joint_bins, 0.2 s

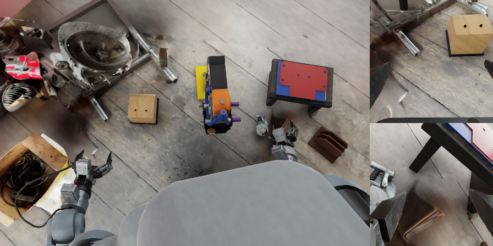R joints -99 42 3 95 21 -2 47, 273 -436 121, 77 -36 -53, 1 -82 58, 75. L joints 119 -61 -48 -115 -25 6 15, 301 323 242, 79 -23 -56, -27 -96 0, 101. Camera 102 32 1203, 24 -5 -97, -22 -98 0

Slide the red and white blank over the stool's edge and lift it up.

135 129 121 114 106 126 136 185 128 128 128 128 128 128 128 255
